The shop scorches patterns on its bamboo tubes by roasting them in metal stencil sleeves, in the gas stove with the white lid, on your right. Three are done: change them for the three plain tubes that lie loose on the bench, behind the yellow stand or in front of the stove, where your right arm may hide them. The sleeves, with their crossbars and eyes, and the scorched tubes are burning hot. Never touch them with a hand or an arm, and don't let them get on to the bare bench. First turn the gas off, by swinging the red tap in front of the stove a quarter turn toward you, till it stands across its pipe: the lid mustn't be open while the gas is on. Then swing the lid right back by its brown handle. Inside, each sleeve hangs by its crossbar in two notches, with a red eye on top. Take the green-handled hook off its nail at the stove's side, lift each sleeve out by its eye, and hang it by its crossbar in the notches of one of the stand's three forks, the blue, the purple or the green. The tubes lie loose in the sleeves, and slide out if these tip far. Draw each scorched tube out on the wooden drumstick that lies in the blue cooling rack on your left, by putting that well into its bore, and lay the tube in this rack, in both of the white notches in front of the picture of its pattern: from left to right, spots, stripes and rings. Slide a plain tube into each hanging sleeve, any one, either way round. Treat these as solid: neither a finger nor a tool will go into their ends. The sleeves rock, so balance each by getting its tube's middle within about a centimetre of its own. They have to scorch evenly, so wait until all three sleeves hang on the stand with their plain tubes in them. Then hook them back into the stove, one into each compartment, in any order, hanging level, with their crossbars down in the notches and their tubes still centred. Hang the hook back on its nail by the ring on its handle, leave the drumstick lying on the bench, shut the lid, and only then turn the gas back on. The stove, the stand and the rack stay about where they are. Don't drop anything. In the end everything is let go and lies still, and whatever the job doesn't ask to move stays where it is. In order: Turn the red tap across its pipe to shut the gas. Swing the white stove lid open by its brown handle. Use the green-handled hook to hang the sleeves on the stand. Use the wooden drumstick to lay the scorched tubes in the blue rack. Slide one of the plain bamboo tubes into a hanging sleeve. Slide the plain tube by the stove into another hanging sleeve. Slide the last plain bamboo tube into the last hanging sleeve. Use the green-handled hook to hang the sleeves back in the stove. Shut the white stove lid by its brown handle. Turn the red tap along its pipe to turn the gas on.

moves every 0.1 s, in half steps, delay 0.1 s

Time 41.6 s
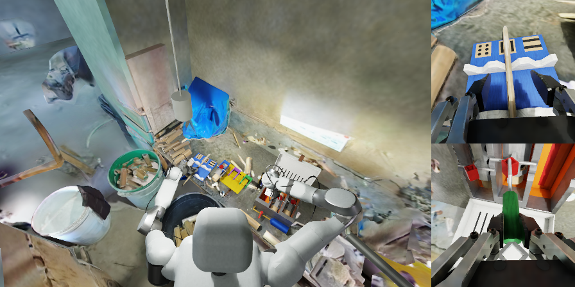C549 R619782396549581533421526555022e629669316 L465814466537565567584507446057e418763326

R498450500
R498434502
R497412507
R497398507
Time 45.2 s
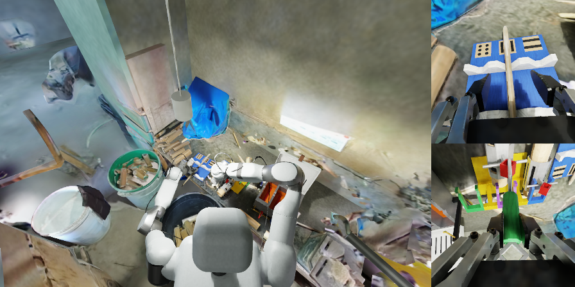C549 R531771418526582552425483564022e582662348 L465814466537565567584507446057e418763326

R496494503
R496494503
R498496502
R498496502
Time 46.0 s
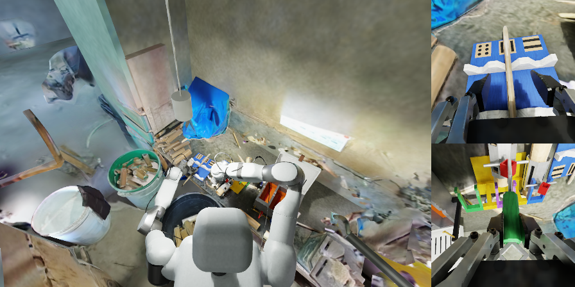C549 R531770418525582552425483564022e582662348 L465814466537565567584507446057e418763326

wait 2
R510500510
R521500522
R537502541
R547504550
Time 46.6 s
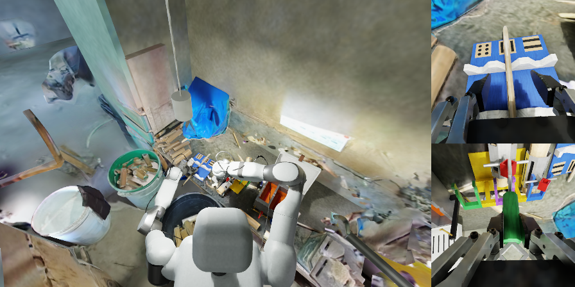C549 R534770423525581552425482563022e585663347 L465814466537565567584507446057e418763326

R552504553e533526501
R547504550e533528501
R529512531
R516516517
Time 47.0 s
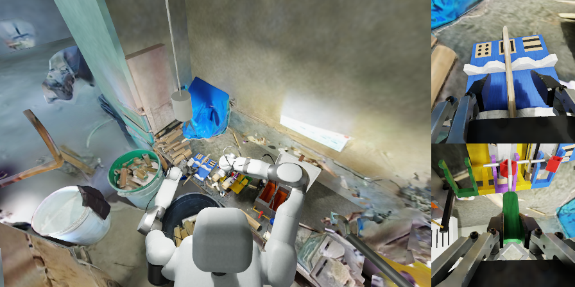C549 R543770432526581552425482564022e589666348 L465814466537565567584507446057e418763326

R507524507
R506530501
R504526499495498503490
R504520501493496506490
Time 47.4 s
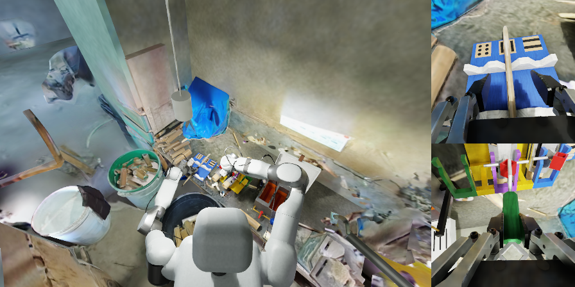C549 R543774433524582552424483563022e590669348 L465814466537565567584507446057e418763326

R509514506488498511490
R507516503482498514490
R510512508484498513490
R508514509484498513490
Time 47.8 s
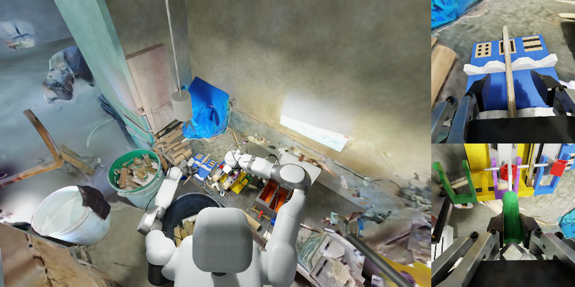C549 R545776435516588544424482563022e594672348 L465814466537565567584507446057e418763326

R500512498487498509490e515522501
R494508489495500503490e511516502
R478510474
R472510463
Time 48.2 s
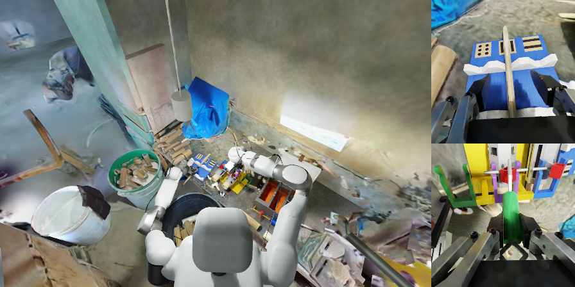C549 R544777434512591540425482564022e596674348 L465814466537565567584507446057e418763326

R474508464
R477504470
R488506482
R494506489
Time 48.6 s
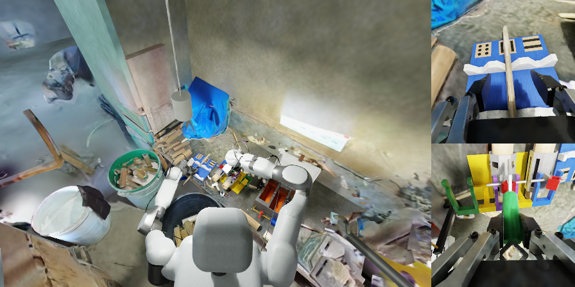C549 R540777429512591540425482563022e595673348 L465814466537565567584507446057e418763326

R496506493
R496506493
R496506493
R497506495
R499506494
R499506494
R499506494
R499504496
R501504496
R499504496
R499504496
R499504496
R499504496
R499504496
R500504498
R500504498
R502504498
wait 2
R507488482495500497490
R514472467493500493490
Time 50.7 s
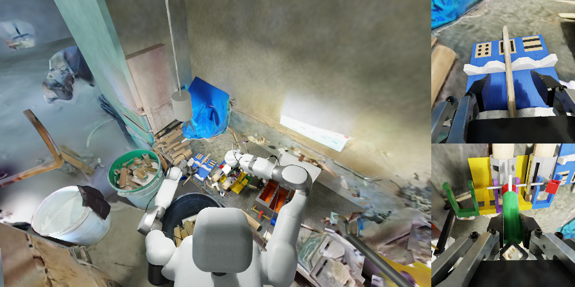C549 R540777427513592538425484564022e596672347 L465814466537565567584507446057e418763326

R539460449492500489490
R560460435489498488490
R592478432489496488490
R611496434491496487490
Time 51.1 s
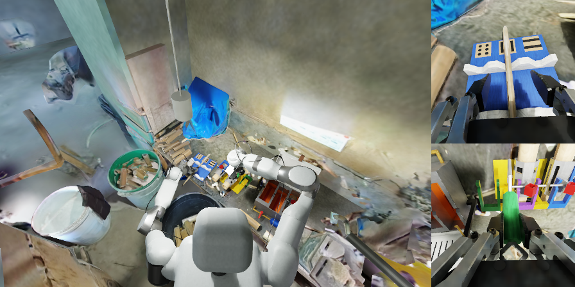C549 R552770415520593532423495563022e603667341 L465814466537565567584507446056e418763326

R623506432491498486490
R618506431491496487490
R619504433491496487490
R619504433489496488490
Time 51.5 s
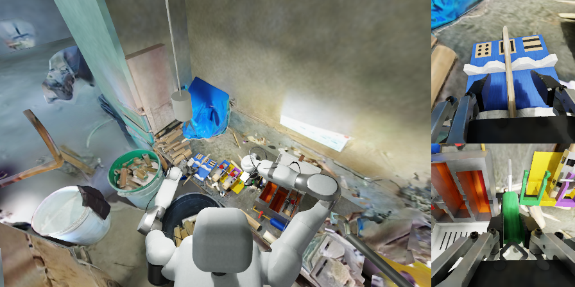C549 R578771402528592526421506561022e617665328 L465814466537565567584507446056e418763326

R617504433489496488490
R619504433491496487490e552490424
R617506433492496489490e547492421
R621504432492498489490
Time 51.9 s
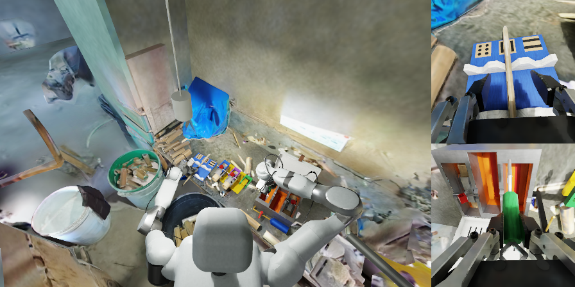C549 R602772389535591521420517558022e628666314 L465814466537565567584507446056e418763326

R621516442489498488490
R617528455489498486490
R601550485489500488490e504504497
R586566511492502489490e484498534
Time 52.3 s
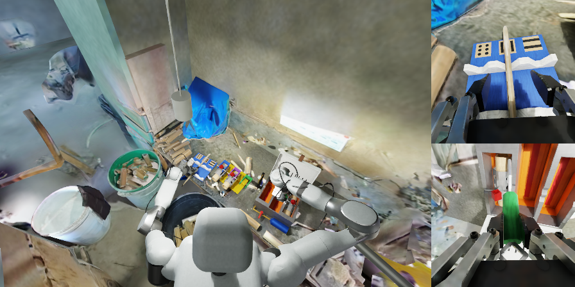C549 R625778381542589516421528554022e635669304 L465814466537565567584507446056e418763326

R564550515494502489490
R542534508494502493490
R520514506
R508506500
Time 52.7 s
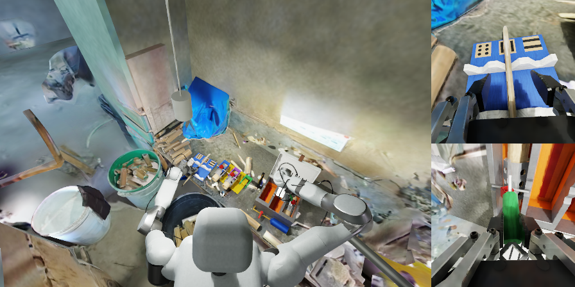C549 R634785383547587513423534554022e633669309 L465814466537565567584507446056e418763326

hold
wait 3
R508500509
R514502518
R520500527
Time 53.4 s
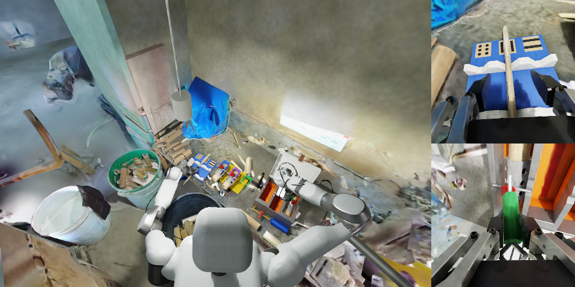C549 R635785385547587513423534554022e632669310 L465814466537565567584507446056e418763326

R521498532
R521496532
R523498530
R514496518504498497490
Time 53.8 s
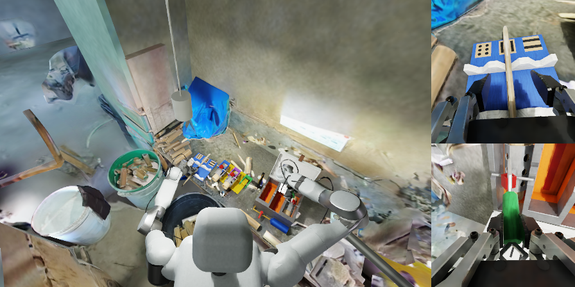C549 R640785391547587513423534554022e631669312 L465814466537565567584507446056e418763326

R503494505509496494490
R493496493513494491490
R489496486514492491490
R487496484514492491490
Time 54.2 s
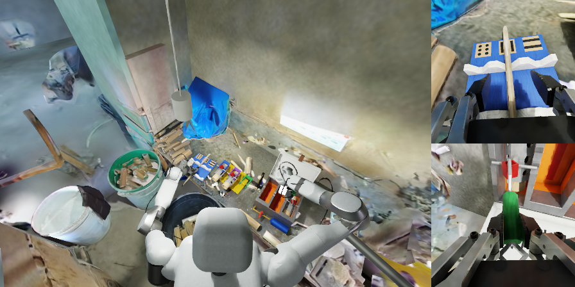C549 R640784392552582523423534554022e632669311 L465814466537565567584507446056e418763326

R487496486513494491490
R490486490507496494490
R494476493
R500452500
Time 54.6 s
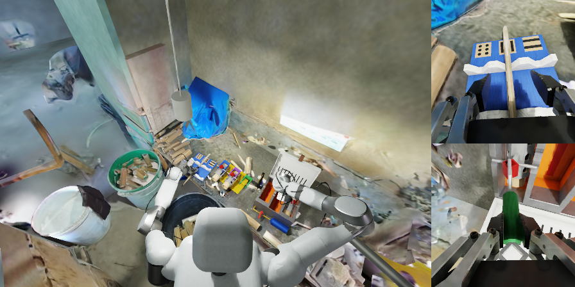C549 R639781389555578529423535553022e634669306 L465814466537565567584507446056e418763326

R500434502
R499412504
R499398504
R495392507e490452459
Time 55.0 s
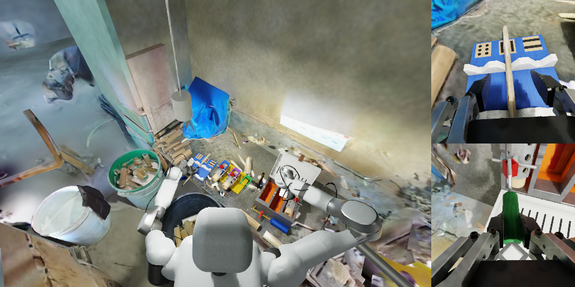C549 R639766389555579528423535553022e634664300 L465814466537565567584507446056e418763326

R491390508e482444463
R475404507506500501490
R454422505507500503490
R415452503507500507490e455438507
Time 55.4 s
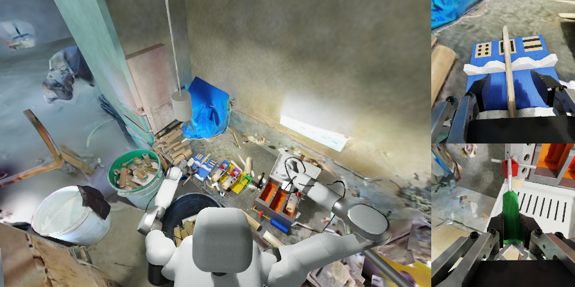C549 R633748389554579529423532554022e630655296 L465814466537565567584507446056e418763326

R387470507510502508490e440430525
R376486501509502506490
R366494503510500508490
R359500500508500511490e432454545
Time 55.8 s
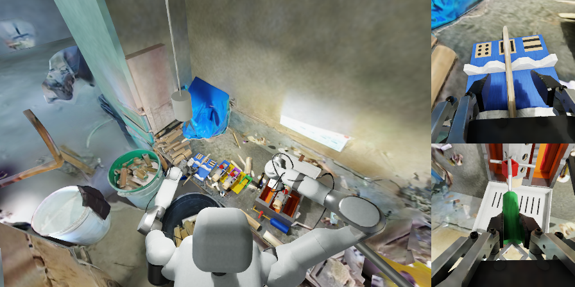C549 R608745389549581533423523559022e619644302 L465814466537565567584507446056e418763326

R360498502508500511490e422452547
R364494503508500509490
R362498502508502509490
R360498502510502510490
